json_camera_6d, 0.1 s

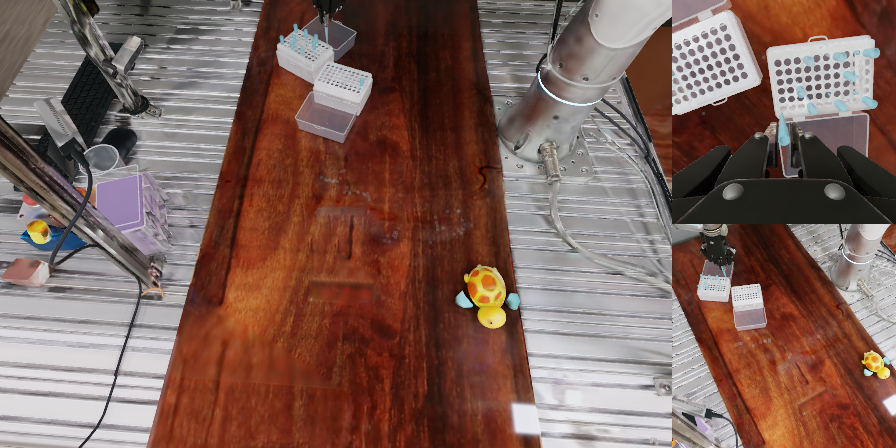R -23 -459 854, 1 45 89, -73 -61 31, 9. Camera 691, 0 -45 -89
{"arm": {"position": [-0.023, -0.459, 0.854], "rotation": [-0.688, 0.651, -0.322, -0.726, -0.612, 0.313], "gripper": 0.009}}

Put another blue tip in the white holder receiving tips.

{"arm": {"position": [-0.023, -0.459, 0.856], "rotation": [-0.689, 0.649, -0.322, -0.724, -0.613, 0.315], "gripper": 0.000}}
